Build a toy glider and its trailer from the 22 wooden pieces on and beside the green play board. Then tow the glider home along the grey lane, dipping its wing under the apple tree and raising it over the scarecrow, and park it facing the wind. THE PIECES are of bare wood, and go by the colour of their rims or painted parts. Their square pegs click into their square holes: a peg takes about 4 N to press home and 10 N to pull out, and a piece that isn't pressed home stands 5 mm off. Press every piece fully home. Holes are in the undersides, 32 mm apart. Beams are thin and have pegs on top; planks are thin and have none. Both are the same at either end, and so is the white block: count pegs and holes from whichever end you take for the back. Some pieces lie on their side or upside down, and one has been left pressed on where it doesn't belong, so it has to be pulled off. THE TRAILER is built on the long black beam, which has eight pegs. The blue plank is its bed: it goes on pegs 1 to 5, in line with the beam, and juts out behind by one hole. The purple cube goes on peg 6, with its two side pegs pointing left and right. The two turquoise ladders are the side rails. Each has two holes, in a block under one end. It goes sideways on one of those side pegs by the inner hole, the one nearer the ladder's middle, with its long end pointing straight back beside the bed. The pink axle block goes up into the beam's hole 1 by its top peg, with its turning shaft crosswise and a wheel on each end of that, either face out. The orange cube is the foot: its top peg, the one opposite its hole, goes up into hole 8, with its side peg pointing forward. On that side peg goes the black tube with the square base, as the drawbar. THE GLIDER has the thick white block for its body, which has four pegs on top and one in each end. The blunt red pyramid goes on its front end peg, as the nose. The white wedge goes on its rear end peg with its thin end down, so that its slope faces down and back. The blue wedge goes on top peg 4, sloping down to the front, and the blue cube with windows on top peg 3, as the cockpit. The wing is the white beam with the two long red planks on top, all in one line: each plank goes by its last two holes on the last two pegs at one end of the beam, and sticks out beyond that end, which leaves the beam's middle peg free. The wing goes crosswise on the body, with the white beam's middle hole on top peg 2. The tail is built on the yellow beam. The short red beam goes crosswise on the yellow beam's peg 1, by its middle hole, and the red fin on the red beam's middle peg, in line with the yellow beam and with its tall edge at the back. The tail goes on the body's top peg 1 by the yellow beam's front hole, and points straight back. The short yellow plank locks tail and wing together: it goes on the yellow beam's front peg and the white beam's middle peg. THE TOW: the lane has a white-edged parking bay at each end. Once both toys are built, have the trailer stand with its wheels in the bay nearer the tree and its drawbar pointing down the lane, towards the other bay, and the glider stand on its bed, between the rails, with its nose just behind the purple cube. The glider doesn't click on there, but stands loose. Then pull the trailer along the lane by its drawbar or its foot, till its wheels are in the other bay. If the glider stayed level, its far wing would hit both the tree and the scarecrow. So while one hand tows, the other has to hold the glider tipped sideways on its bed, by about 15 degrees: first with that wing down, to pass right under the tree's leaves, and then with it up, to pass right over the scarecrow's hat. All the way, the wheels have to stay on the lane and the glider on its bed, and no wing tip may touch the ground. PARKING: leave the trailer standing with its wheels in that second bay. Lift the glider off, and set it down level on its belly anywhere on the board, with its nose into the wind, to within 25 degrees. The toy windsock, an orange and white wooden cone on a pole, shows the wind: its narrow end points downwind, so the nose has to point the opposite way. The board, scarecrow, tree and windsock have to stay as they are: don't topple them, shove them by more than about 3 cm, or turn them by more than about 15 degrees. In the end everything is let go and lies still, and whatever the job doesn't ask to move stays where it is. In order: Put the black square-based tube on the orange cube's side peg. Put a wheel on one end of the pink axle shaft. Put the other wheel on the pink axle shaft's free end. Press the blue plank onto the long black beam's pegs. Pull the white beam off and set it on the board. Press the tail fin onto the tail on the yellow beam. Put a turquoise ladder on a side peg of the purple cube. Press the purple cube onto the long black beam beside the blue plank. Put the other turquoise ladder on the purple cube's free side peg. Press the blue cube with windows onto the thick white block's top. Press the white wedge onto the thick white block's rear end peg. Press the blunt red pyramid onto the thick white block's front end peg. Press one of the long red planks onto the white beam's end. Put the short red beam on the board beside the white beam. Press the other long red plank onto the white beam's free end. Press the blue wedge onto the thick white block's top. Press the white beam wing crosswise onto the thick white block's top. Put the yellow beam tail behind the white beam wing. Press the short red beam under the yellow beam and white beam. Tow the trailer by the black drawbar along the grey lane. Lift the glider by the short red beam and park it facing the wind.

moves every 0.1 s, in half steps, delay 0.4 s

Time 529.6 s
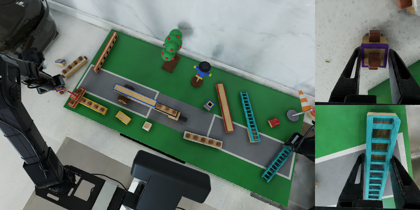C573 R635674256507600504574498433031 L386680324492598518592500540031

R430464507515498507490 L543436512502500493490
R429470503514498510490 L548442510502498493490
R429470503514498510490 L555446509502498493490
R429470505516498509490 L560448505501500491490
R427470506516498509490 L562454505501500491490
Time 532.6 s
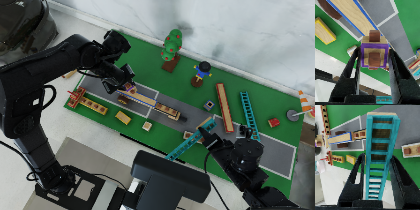C573 R533639268466561571557574464031 L479644307533594502580471552031

R436488511514498508490 L562498460493500492490
R451494516508498505490 L554498463495500493490
R468500518505500502490 L544496464496500495490
R480498520 L536494470496500495490
R484498515 L530496478
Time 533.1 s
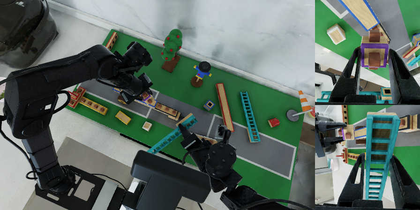C573 R517636271462551577553581473031 L493644298538593497578470556031

R489498511503500501490 L520498486499500498490
R496498506 L517496487
R500496504 L513494489499498498490
R501496504 L510492488
R501496504 L507492491
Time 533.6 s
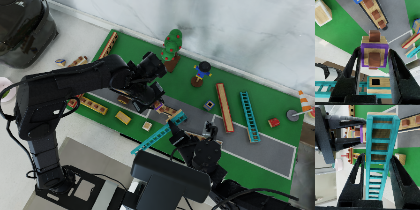C573 R512637274461549578552582475031 L502644291540591493577470556031

R501498504 L507494491
R501498502 L509494490499500498490
R503498501 L507494491
L503496497
L501496502
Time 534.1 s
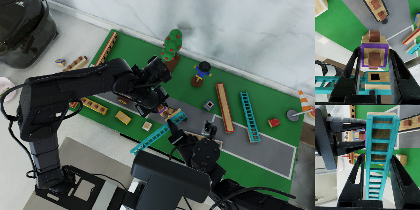C573 R512637274461548578552582475031 L505643287541591493577470557031

hold
hold
hold
hold
R495502504500498500490
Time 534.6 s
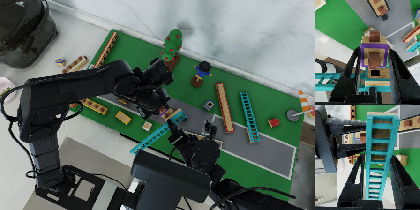C573 R511637274461548578552582475031 L505642286542591493577469557031

R491506505499496498490
R492506507
R496508508
R497506510
R496506508
R496506506
R496506506
R496506506
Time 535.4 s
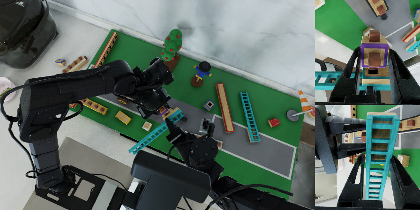C573 R510637276460548578552582476031 L506642286542591493576469557031

R498506505
R499506503
R501506502
R501506502
R501506502
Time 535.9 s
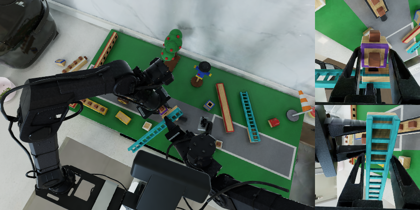C573 R509638277460548578552582476031 L505642287541591493576469557031

R501506502
R500504500
hold
hold
hold
hold
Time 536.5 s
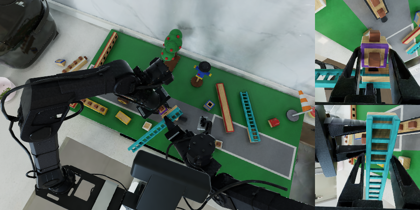C573 R509638277459548578552582476031 L505643287541591493576470557031

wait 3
R505496492
R509492484
R509490484
R506492487 L498502505
R507494491 L496502508
R504496499 L498502505
R500492504 L498502505
R498496507
R495496508
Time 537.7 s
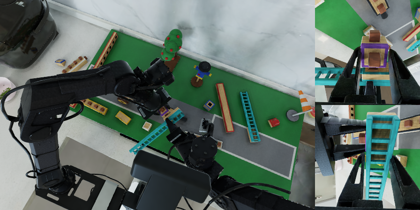C573 R511639275460550577553581476031 L506642286542590492577469556031

R495498508
R494498507
R496498506
R496498506
R497498503
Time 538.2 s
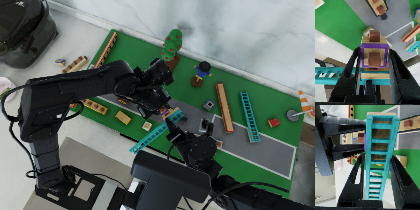C573 R510639276460549577553581476031 L506642287541591493577469557031

R497496503 L502500495
R499496503 L502500495
R499496503 L502500495
R498496501 L502500495
R498496501 L502500495
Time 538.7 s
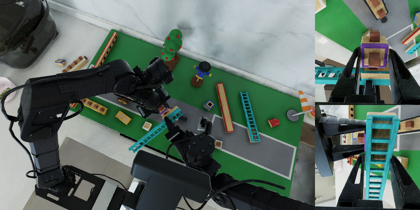C573 R509639277460549577553581476031 L505643287541591494576470557031

R498496501 L503498497
R498496501 L503498497
R498496501 L503500497
R498496501 L500500496
R498496501 L503498497
R498496501 L503498497
R499496503 L501500497
R504492492 L501500497
R509488484 L501498497
R507490485
R505490492 L496502501
R502488495 L494504507
R500492500 L495502508
R501498504 L495502508
R500504504 L495502508
R497506503 L496502506
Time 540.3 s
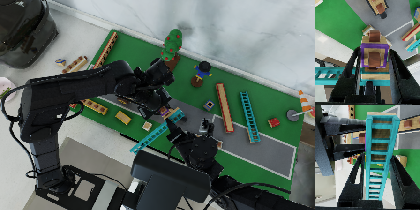C573 R510638275460549577553581476031 L506642286542590492577469556031

R497508503 L499502503
R497508503
R496508501
R497508503
R498508501
